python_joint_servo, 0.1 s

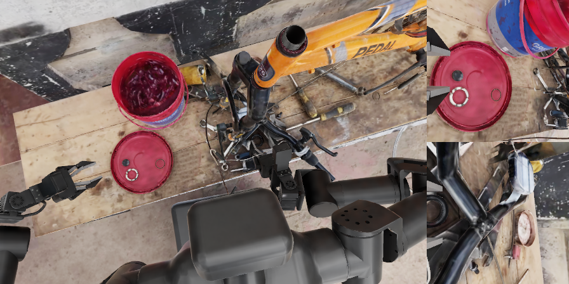R joints -29 -70 94 -146 -60 -11 -74, 287 -160 37, 81 7 -58, 4 -100 -7, 55. L joints 83 62 66 -124 32 -2 -57, 283 360 124, 29 -66 -69, -95 -24 -17, 37. Camera 165 24 969, 16 -3 -99, -19 -98 0
right.servo_j([-0.504, -1.228, 1.649, -2.547, -1.045, -0.197, -1.286])
right.gripper.move(0.055)
left.servo_j([1.443, 1.082, 1.149, -2.164, 0.565, -0.028, -0.995])
left.gripper.move(0.037)

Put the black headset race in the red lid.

right.servo_j([-0.491, -1.219, 1.651, -2.532, -1.024, -0.228, -1.279])
right.gripper.move(0.050)
left.gripper.move(0.039)
